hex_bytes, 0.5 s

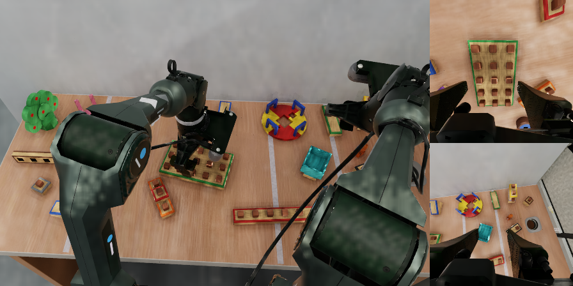R 291 533 426, 9 89 45, 98 1 -22, 54. L -47 665 444, 2 100 0, -29 0 -96, 99. Camera 712, 0 81 58, 100 0 0

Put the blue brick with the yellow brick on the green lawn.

A34970A7B8148237E37697FF801806800800800000
